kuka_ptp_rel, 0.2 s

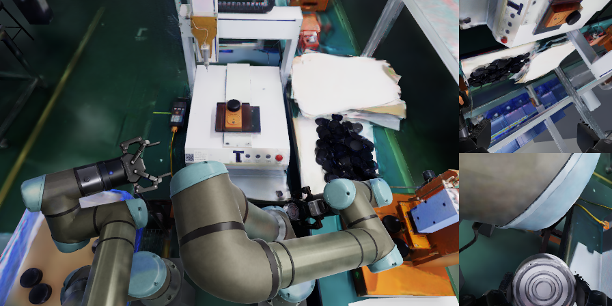R joints 16 -118 141 -80 -75 -11, 223 -248 114, 11 59 -80, 90 27 33, 62. L joints 103 -126 148 -163 -156 69, 277 159 369, 52 -81 -26, 79 33 51, 87. Camera -107 -27 993, 54 0 -84, 2 -100 1

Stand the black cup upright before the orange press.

R: PTP_REL {A1 -8.57, A2 -5.51, A3 4.87, A4 -9.11, A5 -4.46, A6 -5.72}
R: GRIP(21.7)
L: GRIP(87.2)
